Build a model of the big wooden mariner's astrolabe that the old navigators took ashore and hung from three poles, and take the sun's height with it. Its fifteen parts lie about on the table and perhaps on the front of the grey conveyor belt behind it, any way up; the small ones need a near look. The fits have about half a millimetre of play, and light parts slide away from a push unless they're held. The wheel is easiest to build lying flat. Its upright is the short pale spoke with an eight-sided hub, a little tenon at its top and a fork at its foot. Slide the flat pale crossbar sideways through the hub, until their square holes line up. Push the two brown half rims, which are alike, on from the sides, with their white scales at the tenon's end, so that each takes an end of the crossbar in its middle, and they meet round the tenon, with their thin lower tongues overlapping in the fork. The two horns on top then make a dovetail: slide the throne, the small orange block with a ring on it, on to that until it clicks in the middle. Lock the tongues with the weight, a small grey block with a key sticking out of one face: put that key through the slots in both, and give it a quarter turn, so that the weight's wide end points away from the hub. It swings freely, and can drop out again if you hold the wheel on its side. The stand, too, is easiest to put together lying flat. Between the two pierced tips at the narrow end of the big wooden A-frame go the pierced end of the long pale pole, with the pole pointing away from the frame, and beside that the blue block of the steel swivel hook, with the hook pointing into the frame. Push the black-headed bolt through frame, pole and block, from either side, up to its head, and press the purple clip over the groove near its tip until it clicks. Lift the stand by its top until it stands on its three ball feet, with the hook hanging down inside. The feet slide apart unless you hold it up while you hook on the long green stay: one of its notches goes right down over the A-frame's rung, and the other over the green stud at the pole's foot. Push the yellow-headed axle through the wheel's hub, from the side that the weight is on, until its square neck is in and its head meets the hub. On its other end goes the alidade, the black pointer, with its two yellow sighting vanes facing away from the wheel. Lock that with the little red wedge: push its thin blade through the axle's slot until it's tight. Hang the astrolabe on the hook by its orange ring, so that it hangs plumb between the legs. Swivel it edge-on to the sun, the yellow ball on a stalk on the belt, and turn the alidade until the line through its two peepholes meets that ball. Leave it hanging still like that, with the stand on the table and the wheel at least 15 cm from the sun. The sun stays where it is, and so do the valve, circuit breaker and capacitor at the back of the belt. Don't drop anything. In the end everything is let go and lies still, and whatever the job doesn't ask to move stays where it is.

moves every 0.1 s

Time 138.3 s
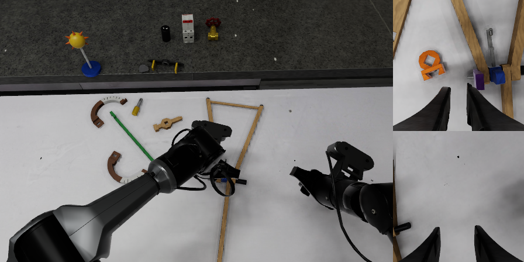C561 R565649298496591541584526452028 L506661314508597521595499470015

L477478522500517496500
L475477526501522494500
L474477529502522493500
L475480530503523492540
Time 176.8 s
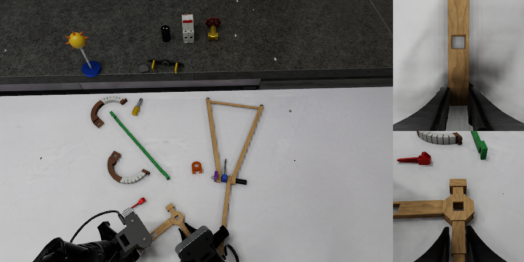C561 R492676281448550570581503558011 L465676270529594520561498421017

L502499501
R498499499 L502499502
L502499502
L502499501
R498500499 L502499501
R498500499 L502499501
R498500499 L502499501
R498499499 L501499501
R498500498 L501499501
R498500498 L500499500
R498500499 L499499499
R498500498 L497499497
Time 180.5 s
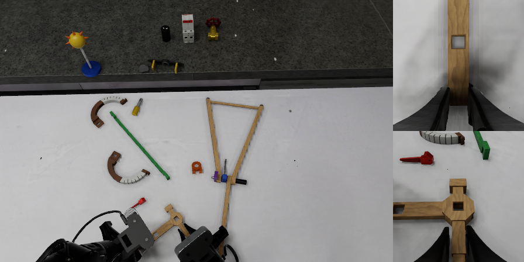C561 R492676280448550569581502559011 L466676270529594520560499420017

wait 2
L503500502
L506500504
L509500507
L512500509
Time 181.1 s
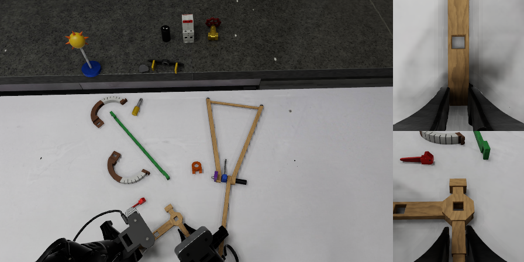C561 R492676280448550569581502559011 L467675270529594520560499420017

L514500510
L515500511
L515500511
L515500510
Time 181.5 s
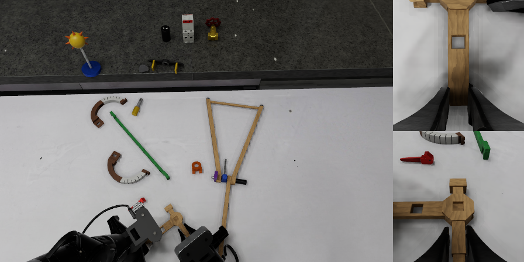C561 R492676280448550569581502559011 L470675273529594520560499420017

L514500510
L514500510
L514500510
L514500510499500500490
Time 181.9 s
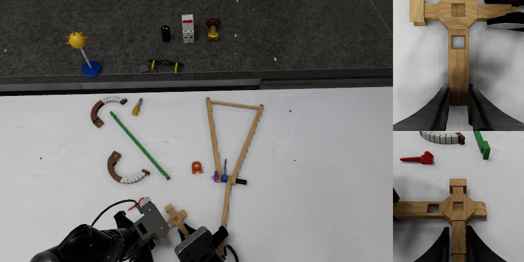C561 R492676280448550569581503559011 L473675276528594520559499420017

L511500508
L510500507
L512500508
L513500509
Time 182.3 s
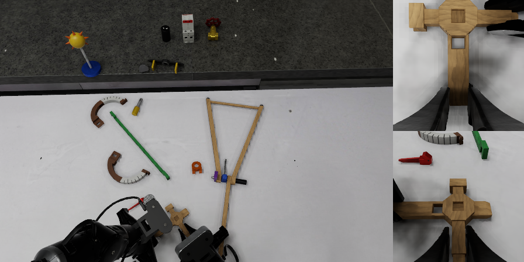C561 R492676281448550570581503558011 L474675276527594518559499419017

L514500509
L515500510
L514500509501498498490
L513500508501498498490
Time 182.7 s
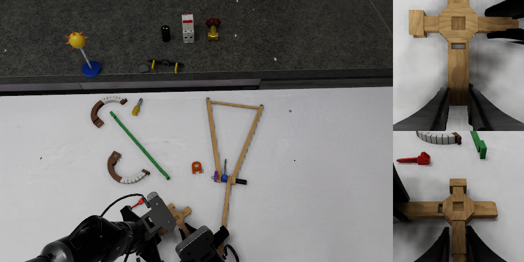C561 R492676281449550570582503558011 L476675278527595518558499419017

L510501506501498498490
L508500505501498498490
L507500504501498498490
L507500504501498498490
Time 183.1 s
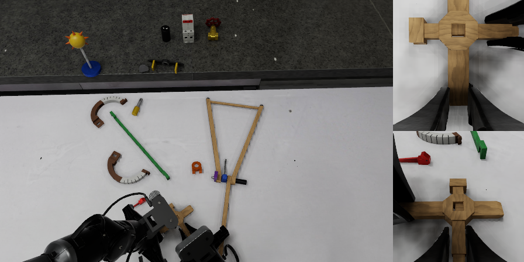C561 R492676281449550570581503558011 L477675279527594519558499419017

L505500503
L503500501
hold
hold
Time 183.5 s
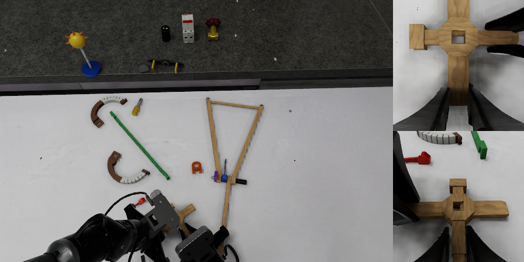C561 R492676281449550570581502558011 L478675279528594519559499420017

hold
hold
L501500501501500501490
L501499501
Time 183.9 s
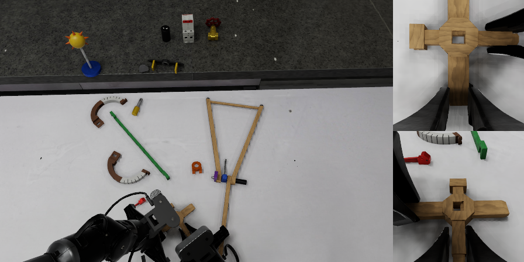C561 R492676281449550570581502558011 L478675279528594519560499420017

L502499502501501502490
L502499502
L502499502
hold
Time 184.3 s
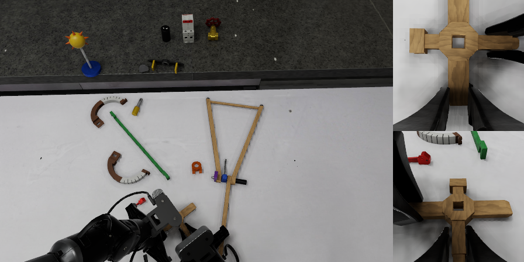C561 R492676281449550570581502558011 L479675280527594520560500420017

hold
hold
hold
hold
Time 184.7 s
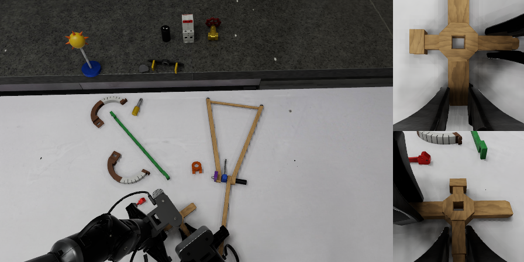C561 R492676281449550570581502558011 L479675280527594520560500420017

hold
hold
R499500499500500500514 L499500500500500501514
R499499499500500500511 L499500500500500501511
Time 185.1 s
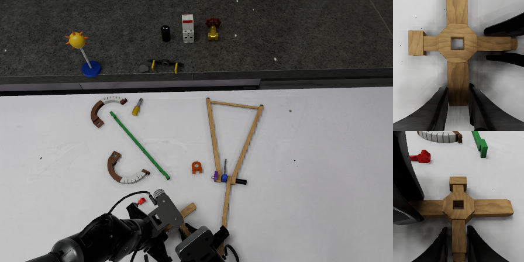C561 R493676281449551569581502558018 L480675280527594520558501419023

R499499500500500500507 L499500500500500500507
R499498501 L493503500
R499498500 L492503500
R498498500 L493503499
R503494495 L492495498
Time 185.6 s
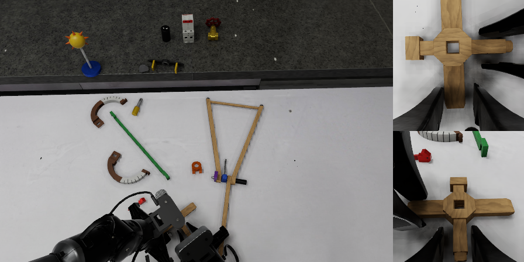C561 R492676280449551569581502558021 L480675279527594520558501418027

R508491490 L492487496
R515485482 L490476494
R522479480 L487470492
R523469485502503503500 L488469503500496500500
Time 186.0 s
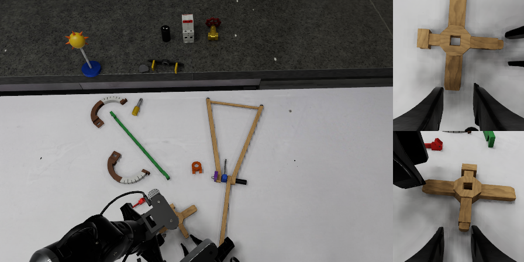C561 R496674272448554566579502561021 L477667278527594520558501419027

R522462491503504503500 L492470515501493499500
R517461499503504503500 L496476530502490498500
R513463505503504502500 L497481539502489497500
R510465508503503502500 L497485543502489497500
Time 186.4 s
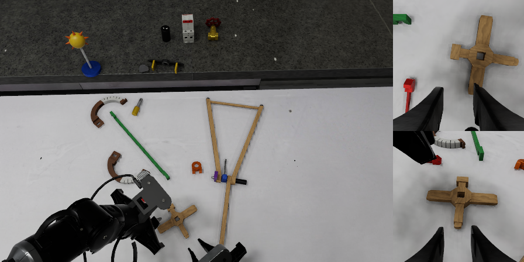C561 R500663269447553567580504560021 L475658287528593526567501426027

R506475507503502502500 L498493531501492499500
R497476507500501505500 L497495530501493499500
R489474508498500509500 L495495535501491499500
R484471508496499512500 L493493543502489498500
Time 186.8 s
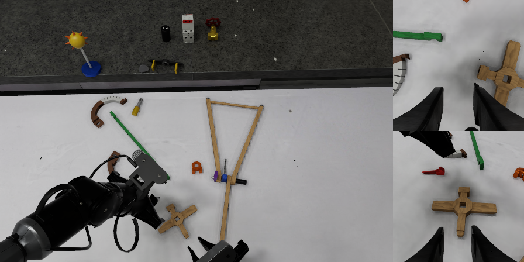C561 R499656270444552565579510560021 L473656298526592530574501432027

R488477508498500509500 L495494532502492498500
R485480508498499510500 L493495532502492498500
R482480509496498511500 L490495535502491498500
R478478509494497513500 L487493542502489498500
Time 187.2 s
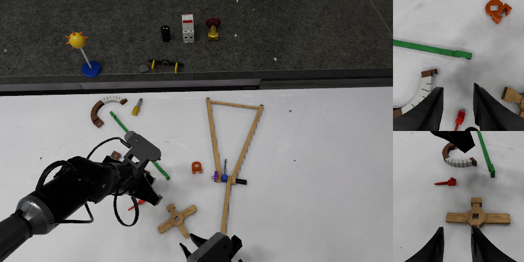C561 R494653271439551560577521561021 L470655308525591534580501440027

R482482507496497511500 L491494532502492498500
R485482509495498510500 L489495531502492498518
R487481512493498510500 L486495534502491498518
R485478513491498511500 L482494541502490498509
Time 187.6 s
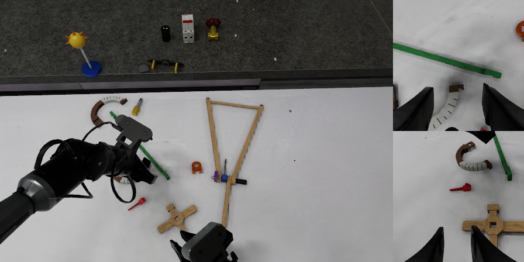C561 R489650272432552552572533561021 L465654319522590537585501447045

R489481511494499509500 L488494531502492498500
R497484515494501506500 L486495530503492498500
R504486522493503504500 L483495532503491498500
R508486526490504503500 L477495539503490498500
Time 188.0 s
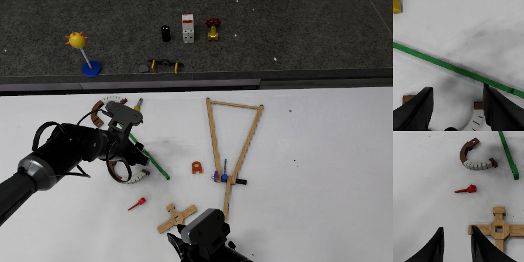C561 R489649275430555546570541558021 L459655328519590539589500455045

R505487520493504503500 L483494530503492498500
R511488521493505502500 L481495529503492498500
R518488525492507501500 L479495530503492498500
R523488529490508500500 L474495536504490498500
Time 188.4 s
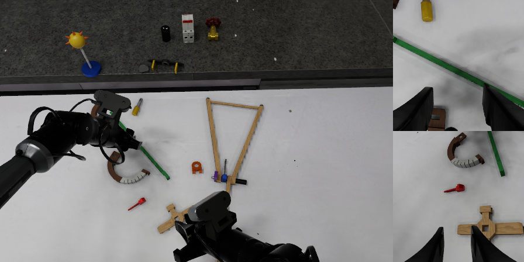C561 R493648281433562542573545551021 L452656337516589542593500464045

R517489522493506501500 L481494527504493498500
R521491520493507499500 L479495526504493498500
R527492521492509498500 L476495529504492498500
R533493523490511497500 L470495534505490498500
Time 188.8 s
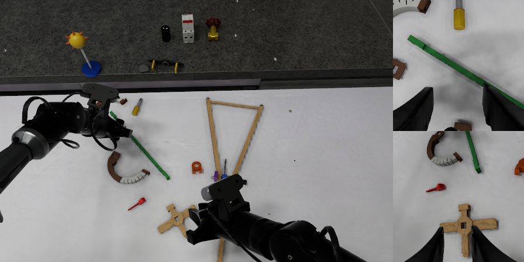C561 R501648286439569539578545543021 L444659345513589543596500472045

R524493518493509499500 L478493526505493498500
R524494516494510498500 L477493524505493498500
R528495516494511497500 L474494527505492499500
R534496518494513496500 L467495531506491499500
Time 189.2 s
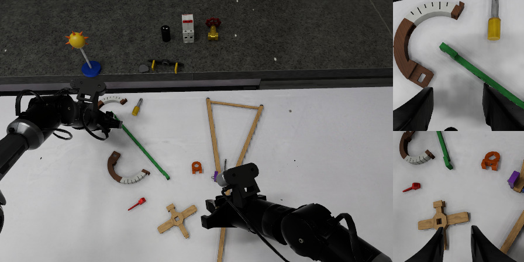C561 R511649290448577537585541533021 L435662351510589544598499480045

R525495514496511498500 L475492525505493499500
R527495513496512498500 L475492522505493499500
R533495514495514496500 L475492522506493499500
R535496514495515496500 L474493521506493499500
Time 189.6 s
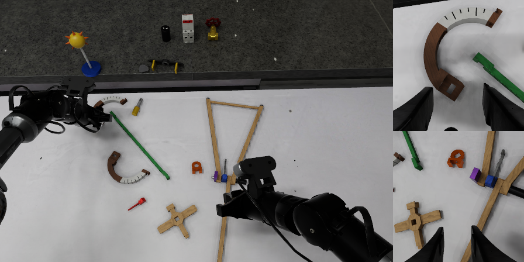C561 R521650293459583538591536522021 L426665356507589544599499487045

R537497513495516495500 L479491519506494499500
R537496511496516495500 L485488517506496499500
R535496510496515495500 L490485515506497499500
R524496508498511498500 L494484513506497500500
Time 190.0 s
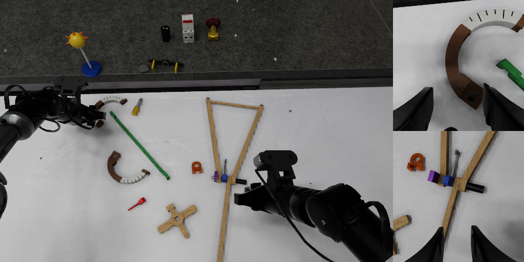C561 R533650296472588538596527507021 L421667358506589545600498491045

R519495507498510499500 L497483511506498500500
R517495506499509499500 L498482510506499500500
R516495506499509499500 L498481510506499500500
R515496505499509499500 L499481510506499500500
